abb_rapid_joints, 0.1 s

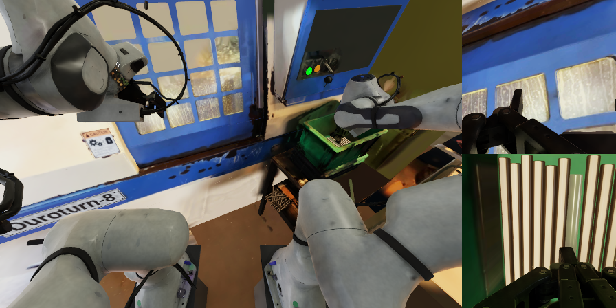R joints 88 -47 -111 -115 -71 125 -12, 534 -553 128, 9 -25 -96, -40 88 -26, 0. L joints 1 -62 9 -160 5 126 4, 349 262 399, 46 -2 -89, 0 100 -2, 88. Camera -107 -4 700, 69 0 -72, 0 -100 0
T_ROB_R: MoveAbsJ [87.6,-47.2,-110.8,-114.5,-70.7,124.5,-12.2], vmax, fine, tool0;
T_ROB_R: g_MoveTo 0.3;
T_ROB_L: MoveAbsJ [0.9,-62.2,8.6,-160.2,4.6,125.9,3.7], vmax, fine, tool0;
T_ROB_L: g_MoveTo 88.4;

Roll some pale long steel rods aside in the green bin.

T_ROB_R: MoveAbsJ [86.9,-46.6,-110.7,-117.1,-71.4,125.5,-10.2], vmax, fine, tool0;
T_ROB_R: g_MoveTo 0.0;
